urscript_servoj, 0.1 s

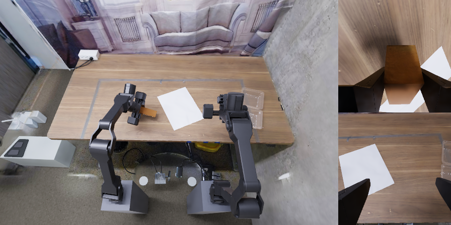R joints 0 70 73 -45 -1 1, 352 -251 279, 75 0 -66, -1 -100 -1, 86. L joints -7 113 87 -41 14 -82, 449 149 85, 33 -29 -90, 88 -25 40, 34. Camera -97 -13 977, 51 0 -86, 1 -100 0
servoj([-0.0083, 1.2243, 1.2816, -0.7781, -0.0121, 0.0108]) # right
rq_move(1) # right
servoj([-0.1277, 1.9724, 1.5106, -0.7228, 0.2497, -1.4237]) # left
rq_move(153) # left

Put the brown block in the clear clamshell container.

servoj([-0.1604, 1.8352, 1.2911, -0.4668, 0.2652, -1.4440]) # left
rq_move(255) # left
